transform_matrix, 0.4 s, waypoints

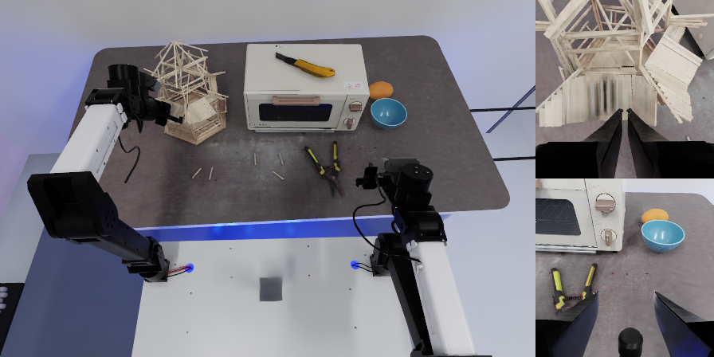R 230 -304 148, 88 0 -48, 0 -100 0, 55. L 397 280 185, 58 -20 -79, -40 -91 -7, 6. Camera -176 5 847, 47 -1 -88, -3 -100 -1
right matrix: 0.476 -0.003 0.880 0.230 0.001 -1.000 -0.004 -0.304 0.880 0.002 -0.476 0.148; gripper: 0.055
left matrix: 0.707 -0.401 0.583 0.397 -0.357 -0.914 -0.196 0.280 0.611 -0.069 -0.789 0.185; gripper: 0.006

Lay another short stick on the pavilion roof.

right matrix: 0.475 -0.004 0.880 0.230 0.000 -1.000 -0.004 -0.304 0.880 0.002 -0.475 0.148; gripper: 0.056
left matrix: 0.744 -0.558 0.367 0.282 -0.498 -0.830 -0.250 0.234 0.444 0.004 -0.896 0.065; gripper: 0.018
